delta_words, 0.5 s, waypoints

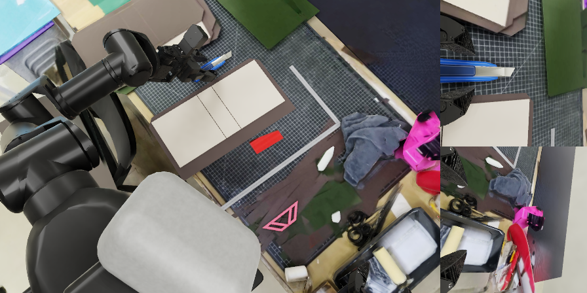R 377 822 -92, 47 58 67, 82 -1 -57, 92. L -32 1005 511, 51 77 38, 59 1 -81, 49. Camera 1024, 0 97 24, 100 0 0

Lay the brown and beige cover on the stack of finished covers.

L left 28 up 62 near 52 tipaway 10 cw 3 tipleft 3 open 1
